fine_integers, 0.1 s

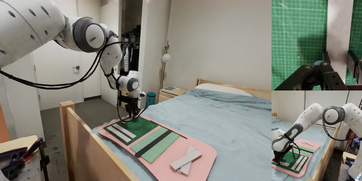R 684 197 33, 0 0 -100, -18 98 0, 30. Camera 156 -421 458, 64 72 -26, 76 -65 7
68357,19676,3321,2881,-31275,68,2981

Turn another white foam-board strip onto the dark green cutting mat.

68266,19725,4588,3078,-31256,64,12
